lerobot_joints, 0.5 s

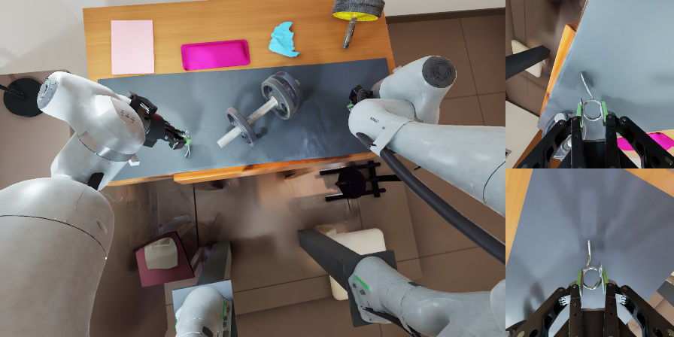R joints 30 31 -30 -121 20 155 48, 615 -330 46, 15 -12 -98, -86 -51 -7, 38. L joints -4 27 11 -114 -36 127 -94, 577 295 74, -7 -39 -92, 79 54 -29, 38. Camera 396 136 737, 7 -8 -99, -14 -99 7
{"right_j1.pos": 30.1, "right_j2.pos": 31.3, "right_j3.pos": -29.7, "right_j4.pos": -120.8, "right_j5.pos": 19.6, "right_j6.pos": 155.3, "right_j7.pos": 48.0, "right_grip.pos": 43, "left_j1.pos": -4.3, "left_j2.pos": 26.8, "left_j3.pos": 11.4, "left_j4.pos": -113.7, "left_j5.pos": -36.1, "left_j6.pos": 127.3, "left_j7.pos": -94.4, "left_grip.pos": 43}

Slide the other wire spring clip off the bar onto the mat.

{"right_j1.pos": 50.5, "right_j2.pos": 36.5, "right_j3.pos": -49.3, "right_j4.pos": -130.9, "right_j5.pos": 8.2, "right_j6.pos": 165.6, "right_j7.pos": 66.2, "right_grip.pos": 0, "left_j1.pos": -10.2, "left_j2.pos": 36.8, "left_j3.pos": 18.4, "left_j4.pos": -98.8, "left_j5.pos": -18.6, "left_j6.pos": 123.8, "left_j7.pos": -105.9, "left_grip.pos": 0}
